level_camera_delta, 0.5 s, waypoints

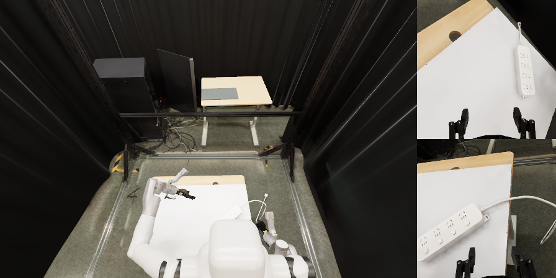R 279 1218 338, -29 62 73, 96 24 18, 57. L -145 1131 488, 66 74 12, 60 -42 -68, 70. Camera 1352, -2 75 66, 100 2 0

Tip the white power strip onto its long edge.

R500511568475499542499 L668556452473512525500
